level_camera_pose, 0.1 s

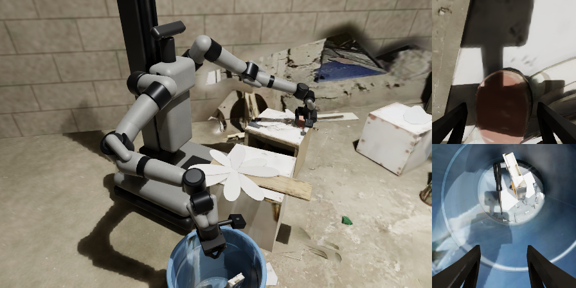R -8 727 483, 12 99 3, 34 -1 -94, 44. L 487 737 1286, -9 95 29, -98 -13 12, 67. Base. Camera 1064, 0 56 83, 100 0 0
R498682371512599503534499406044 L622684572491595529402487512067 B500500500

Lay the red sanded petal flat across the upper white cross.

R498682371512599503534499406045 L622684571492595529402487513068
